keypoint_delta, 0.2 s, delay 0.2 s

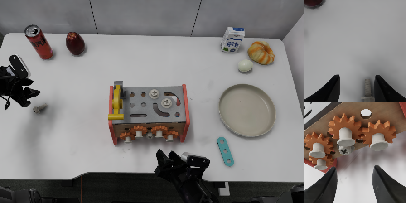R 62 735 159, -39 48 78, 80 60 4, 39. L -371 724 372, 32 87 39, 62 12 -78, 37. Camera 851, 2 91 41, 100 -3 0

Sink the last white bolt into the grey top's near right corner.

R500500500504503500496497500 L468531478513496489499508489
